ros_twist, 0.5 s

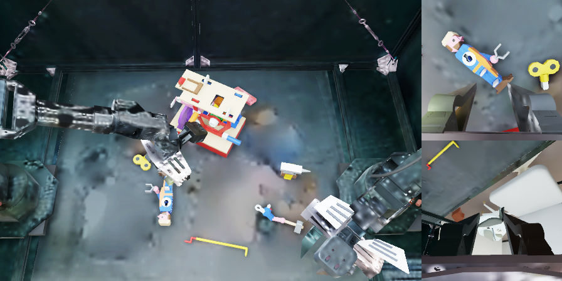R -200 -217 241, -38 45 -81, -71 -70 -5, 36. L 45 79 68, -9 1 -100, 77 63 -7, 45. Camera -313 -21 961, 45 -1 -89, -1 -100 1

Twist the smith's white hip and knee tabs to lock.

right_twist: {linear: {x: 0.004, y: -0.038, z: -0.005}, angular: {x: 0.01, y: 0.10, z: -0.07}}
right_gripper: {position: 0.035}
left_twist: {linear: {x: -0.002, y: -0.001, z: 0.001}, angular: {x: -0.02, y: -0.03, z: -0.20}}
left_gripper: {position: 0.046}
